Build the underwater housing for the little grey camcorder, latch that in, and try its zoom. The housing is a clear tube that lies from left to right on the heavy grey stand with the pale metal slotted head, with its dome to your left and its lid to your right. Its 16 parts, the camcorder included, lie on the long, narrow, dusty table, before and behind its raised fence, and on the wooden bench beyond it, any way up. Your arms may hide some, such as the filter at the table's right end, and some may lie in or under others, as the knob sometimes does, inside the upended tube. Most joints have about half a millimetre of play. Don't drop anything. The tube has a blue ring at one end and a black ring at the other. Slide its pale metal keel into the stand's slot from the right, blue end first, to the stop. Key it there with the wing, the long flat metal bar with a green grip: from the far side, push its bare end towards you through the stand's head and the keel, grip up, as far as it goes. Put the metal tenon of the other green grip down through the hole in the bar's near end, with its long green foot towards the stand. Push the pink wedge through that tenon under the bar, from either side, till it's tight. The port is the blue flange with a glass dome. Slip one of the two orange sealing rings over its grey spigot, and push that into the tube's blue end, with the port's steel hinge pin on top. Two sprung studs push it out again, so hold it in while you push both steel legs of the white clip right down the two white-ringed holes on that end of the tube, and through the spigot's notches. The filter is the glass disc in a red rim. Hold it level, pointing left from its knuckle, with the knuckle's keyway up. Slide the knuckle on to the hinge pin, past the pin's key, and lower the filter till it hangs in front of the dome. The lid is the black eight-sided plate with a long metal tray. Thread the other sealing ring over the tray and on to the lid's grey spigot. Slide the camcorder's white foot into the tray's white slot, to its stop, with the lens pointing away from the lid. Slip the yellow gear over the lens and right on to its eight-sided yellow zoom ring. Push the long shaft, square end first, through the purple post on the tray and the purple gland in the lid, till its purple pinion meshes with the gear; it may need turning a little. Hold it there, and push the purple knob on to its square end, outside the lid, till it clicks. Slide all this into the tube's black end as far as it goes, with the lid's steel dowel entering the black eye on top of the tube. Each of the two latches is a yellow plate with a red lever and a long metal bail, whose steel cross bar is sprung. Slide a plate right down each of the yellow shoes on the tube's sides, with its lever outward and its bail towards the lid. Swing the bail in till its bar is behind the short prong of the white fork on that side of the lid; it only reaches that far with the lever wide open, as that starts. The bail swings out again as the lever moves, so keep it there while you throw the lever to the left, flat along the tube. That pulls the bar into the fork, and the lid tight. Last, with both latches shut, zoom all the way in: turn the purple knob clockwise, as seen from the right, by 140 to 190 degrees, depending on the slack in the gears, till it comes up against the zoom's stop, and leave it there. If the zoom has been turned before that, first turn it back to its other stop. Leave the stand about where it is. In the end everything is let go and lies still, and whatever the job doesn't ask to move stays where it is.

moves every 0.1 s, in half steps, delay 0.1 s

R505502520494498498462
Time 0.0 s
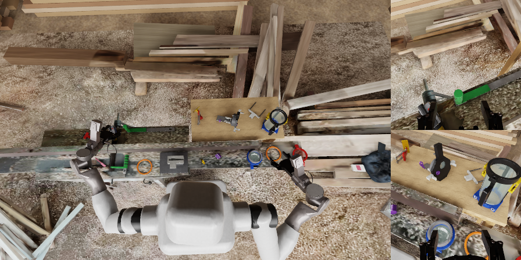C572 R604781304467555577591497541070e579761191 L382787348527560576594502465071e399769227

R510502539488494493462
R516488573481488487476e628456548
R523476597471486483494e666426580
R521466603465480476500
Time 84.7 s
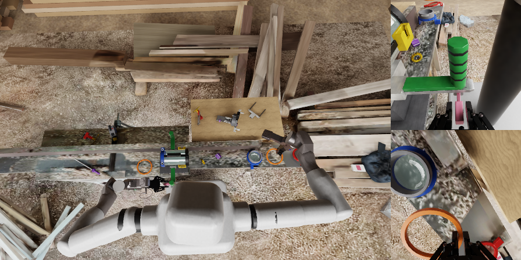C572 R616811317503600505552494585008e626716240 L457814271592540501502500400021e375736211

R401494515508478496493
R393510527510478498493
R409522520506482498493
R425526512504486500493
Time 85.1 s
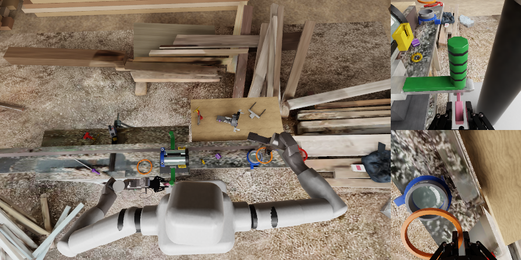C572 R599810320506599511540488591008e625722242 L457814271592540501502500400021e375736211

R458530506504492500493
R480534501
R496522498
R498510496
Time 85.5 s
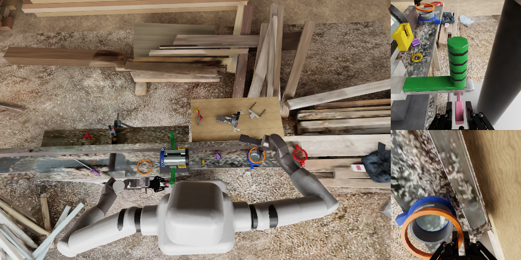C572 R591816322506599513535486592008e623728244 L457814271592540501502500400021e375736211

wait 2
R500504500
R498508500500498502493
R498510502
R500510500502500502493
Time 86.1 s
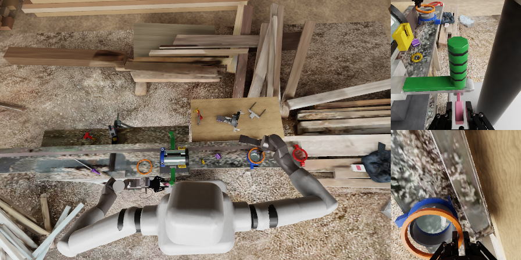C572 R591817322505599513535486593008e623729244 L457814271592540501502500400021e375736211

R500508500
R502510496
R502508500
R500508500
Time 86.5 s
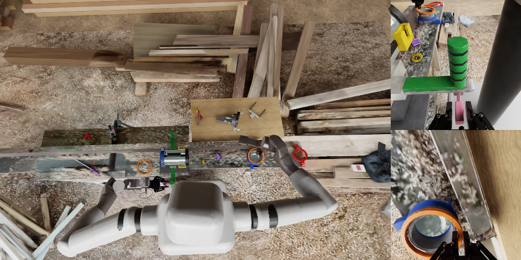C572 R591819322504599514535485593008e623730244 L457814271592540501502500400021e375736211

R500510500
R500510500
R500508498
R500504498
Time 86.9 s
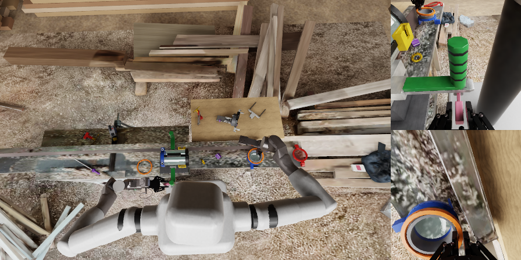C572 R591821322504599514535485593008e622731244 L457814271592540501502500400021e375736211

hold
hold
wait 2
R500500500500500500514
R500500500500500500508
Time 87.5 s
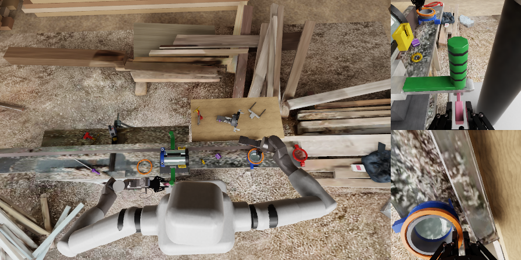C572 R591821322504599514535485593009e622731244 L457814271592540501502500400021e375736211

R500500500500500500505
hold
hold
hold
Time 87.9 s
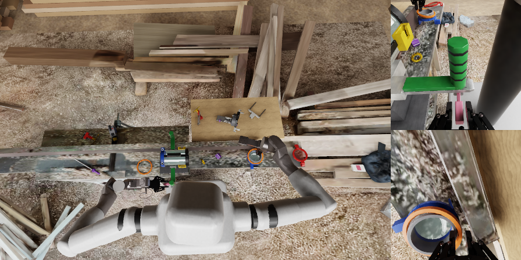C572 R591821322504599514535485593016e622731244 L457814271592540501502500400021e375736211

R500496500
R500492500
R500490500
R500488502
R500490502
R502492500496510502500
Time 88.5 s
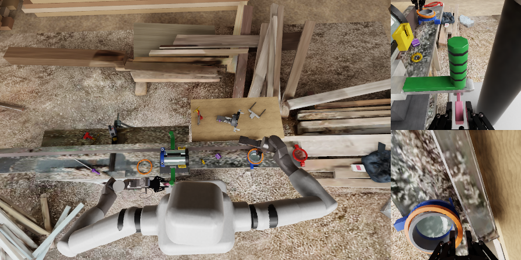C572 R591820321504599514535486593016e623730244 L457814271592540501502500400021e375736211

R504494496492518504500
R502496498494522504500
R502496496494522504500
R502498496492522506500
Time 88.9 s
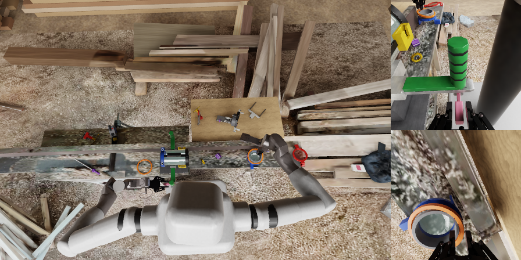C572 R592820320504600508547491588016e622731245 L457814271592540501502500400021e375736211

R504496498492522506500
R504496498492522506500
R504496498492522506500
R502500500496512502500
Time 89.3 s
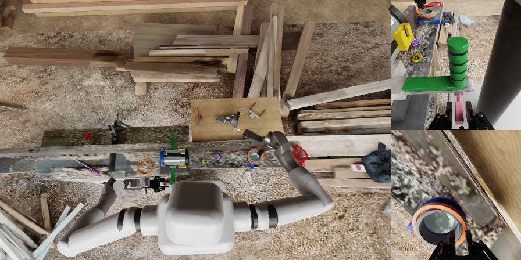C572 R593820318501600500561499580016e621733246 L457814271592540501502500400021e375736211

R500504504
R498508502
R500508502
R500500500
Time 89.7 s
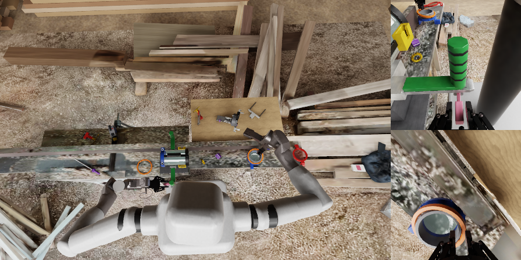C572 R593820318500600500563500577015e621734246 L457814271592540501502500400021e375736211

R500500500
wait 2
R498498502500492500500
R496494504502484498500
R494496508504476498500
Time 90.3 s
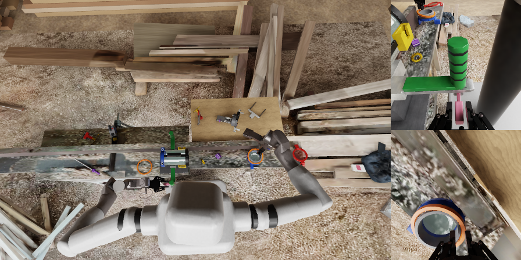C572 R593820319501600500560500580015e621734247 L457814271592540501502500400021e375736211

R494496510504470498500
R494496510504470498500
R492496510504470498500
R490498508504470498500
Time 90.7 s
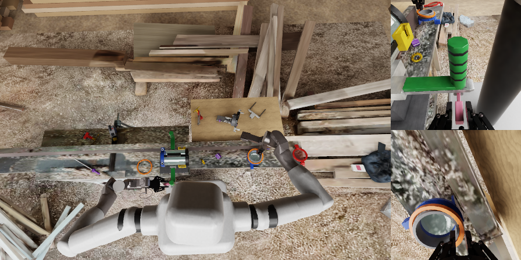C572 R592820320501600503542497591015e621732247 L457814271592540501502500400021e375736211

R490498508504470500500e506482504
R492498506504474500500e506482504
R496494508504476498500
R496496504502486498500
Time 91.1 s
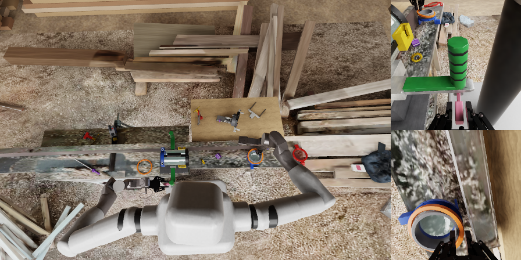C572 R590820321501600506522494597015e622730248 L457814271592540501502500400021e375736211

R498496502
hold
hold
hold
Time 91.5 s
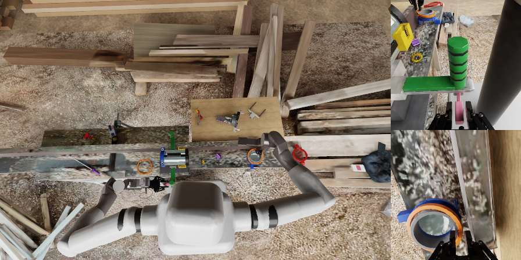C572 R590820322501600506518494598015e622730248 L457814271592540501502500400021e375736211

hold
R498502500
R500506500
R500506500
R500508500
R500508500
R500508498
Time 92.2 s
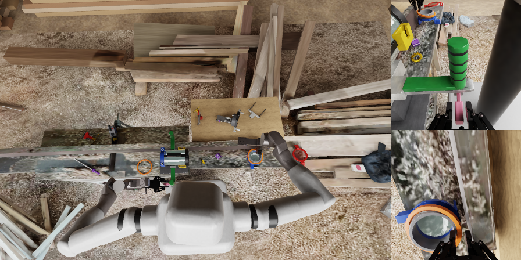C572 R589821322501600506518493598015e622730248 L457814271592540501502500400021e375736211

R500508498
R500508498
R500506498e502490504
R500500500
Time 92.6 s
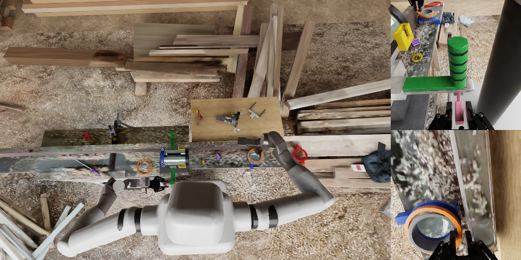C572 R589821322501600507518493598015e622730248 L457814271592540501502500400021e375736211

R500500500
R500500498
hold
R500502498500498502485
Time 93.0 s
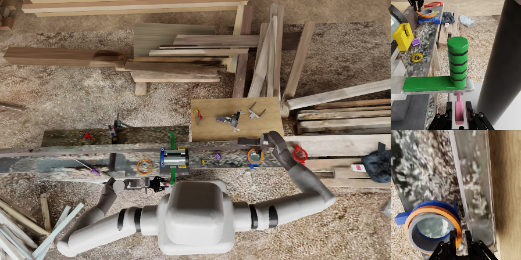C572 R589821322501600506518493598015e622729249 L457814271592540501502500400021e375736211

R500502498498498502485
R504502498498500500493
R502502500498500500493
R502502502500500500493
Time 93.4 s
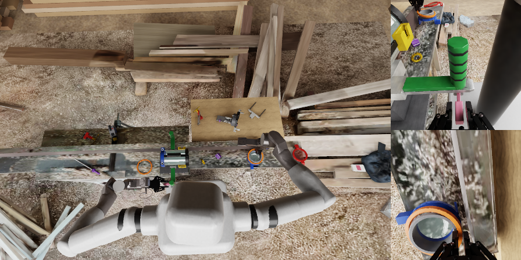C572 R589821322500600505517495598008e622729249 L457814271592540501502500400021e375736211

hold
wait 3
R500498498498500500493
R500496498
R500496500496500500493
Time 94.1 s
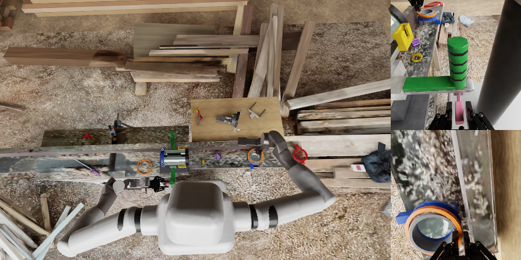C572 R589821322500600505517495598008e622729249 L457814271592540501502500400021e375736211

R500496500494500502493
hold
hold
hold
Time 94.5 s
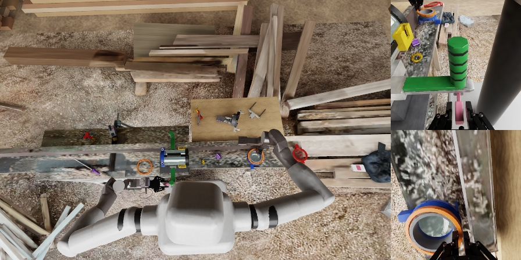C572 R590821322500600502517498598008e621730250 L457814271592540501502500400021e375736211

hold
R502498500494504502493
R504496498488508501493
R508494500488520501493
R512496501488530503493
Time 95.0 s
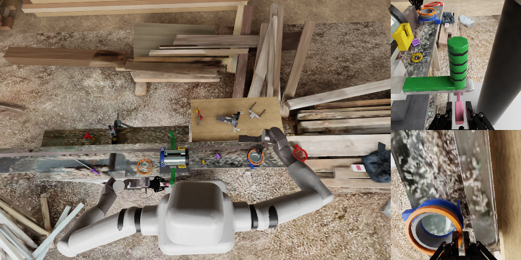C572 R590821321499600496522504597008e621731252 L457814271592540501502500400021e375736211

R514498499490538504493
R516498499494544502493e504488504
R516500493498548502493e508482494
R526498491500550498493
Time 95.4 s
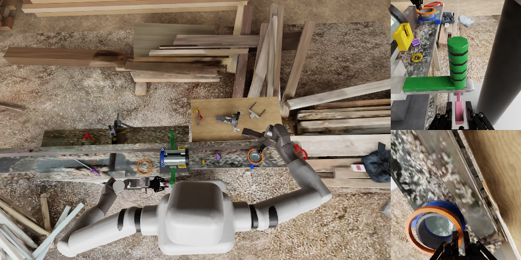C572 R592820320494599491550511586008e620731253 L457814271592540501502500400021e375736211

R523500487498546498493
R515502485498542500493
R511502486500532500494
R509502488500520498494
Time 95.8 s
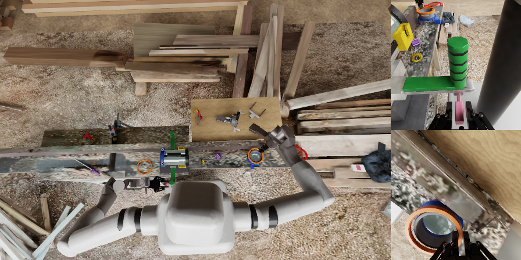C572 R596820319491599493575511565008e621730250 L457814271592540501502500400021e375736211

R504502490498510498494
R502502494
hold
hold
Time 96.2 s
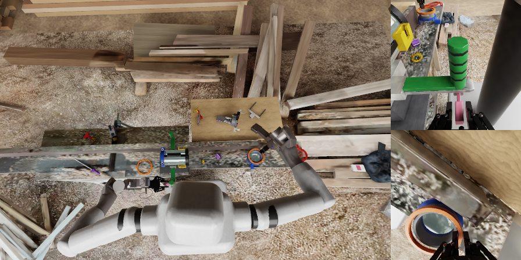C572 R596820318492599493579511560008e622730249 L457814271592540501502500400021e375736211

R500504498500500502493
R500506498500500504493
R502508498
R502506500
R500506500
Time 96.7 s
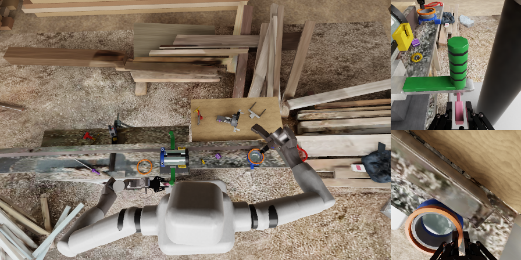C572 R596821318490599493579512560008e622730248 L457814271592540501502500400021e375736211

R500504500
R500504500
R500504498
hold
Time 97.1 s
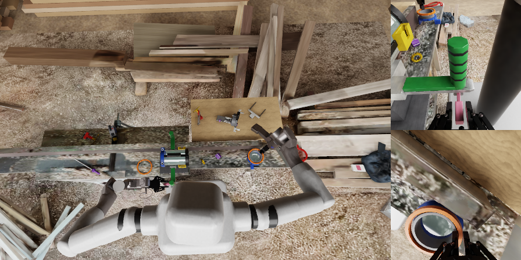C572 R596822318490599493579512560008e621731249 L457814271592540501502500400021e375736211

hold
hold
hold
R500500500
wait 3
R500500500500500500514
R500498500500500500510
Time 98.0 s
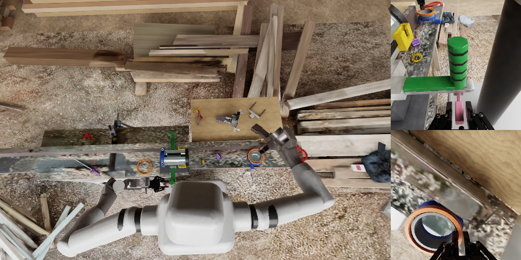C572 R596822318490599493579512560009e621731249 L457814271592540501502500400021e375736211

R500498500500500500506
R496498496
R496492496
R498488498
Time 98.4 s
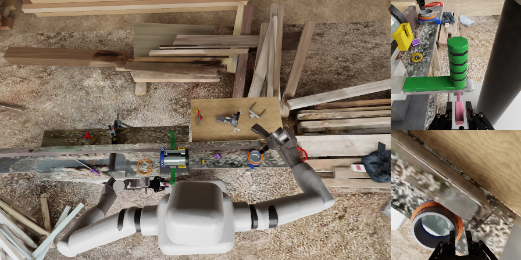C572 R596822318490599494579512560016e621731248 L457814271592540501502500400021e375736211

R500490500
R500494502
R502496502
hold
